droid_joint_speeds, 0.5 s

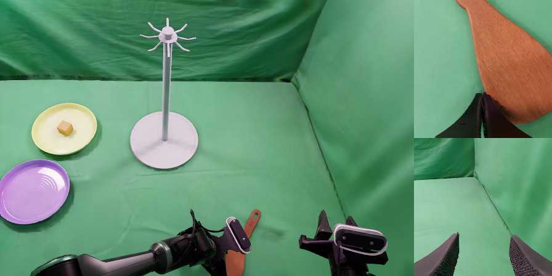R joints -17 19 -21 1 27 -4, 197 -349 239, 91 -24 -35, -23 -97 6, 50. L joints -66 118 -80 -3 40 0, 177 -116 14, 9 -23 -97, -92 -39 1, 0. Camera 3 9 878, 52 -12 -84, -5 -99 11

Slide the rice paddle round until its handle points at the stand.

[0.00, 0.00, 0.00, 0.00, 0.00, 0.00, 0.50, -0.02, 0.00, 0.01, -0.01, -0.02, 0.02, 1.00]
